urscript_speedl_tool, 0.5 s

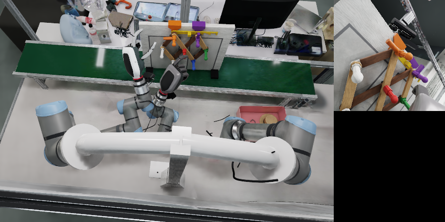R 108 1148 804, 41 7 91, 18 -98 -1, 80, tips -31 83 208, -28 177 208, -24 122 123, -46 121 109, -64 115 91. L -92 947 809, 70 -53 47, -71 -60 38, 79, tips 37 84 204, 31 177 204, 26 121 119, 47 120 105, 66 113 87. Camera 1623, 0 92 40, 100 0 0

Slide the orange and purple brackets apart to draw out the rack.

speedl(in_tool([0.011, 0.104, -0.056, -0.65, 0.01, -1.14]), a=5) # right
rq_move(20) # right
set_thumb([0.000, 0.000, 0.000]) # right
set_index([0.000, 0.000, 0.000]) # right
set_middle([0.000, 0.000, 0.000]) # right
set_ring([0.000, 0.000, 0.000]) # right
set_little([0.000, 0.000, 0.000]) # right
speedl(in_tool([0.035, -0.022, 0.059, 0.89, 0.18, 0.52]), a=5) # left
rq_move(23) # left
set_thumb([0.000, 0.000, 0.000]) # left
set_index([-0.001, 0.002, 0.000]) # left
set_middle([0.000, 0.000, 0.000]) # left
set_ring([0.000, 0.000, 0.000]) # left
set_little([0.000, 0.000, 0.000]) # left
